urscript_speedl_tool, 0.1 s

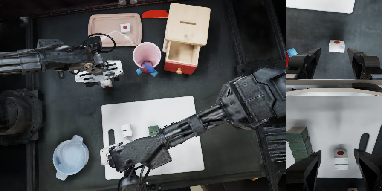R -50 630 -55, 3 100 0, -98 2 -17, 60. L -148 655 181, 2 100 1, -98 2 -19, 61. Camera 714, -1 98 19, 100 1 0

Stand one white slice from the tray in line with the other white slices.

speedl(in_tool([0.000, 0.000, 0.000, 0.00, 0.00, 0.00]), a=5) # right
rq_move(0) # right
speedl(in_tool([0.002, 0.001, 0.017, 0.00, 0.00, 0.00]), a=5) # left
rq_move(0) # left
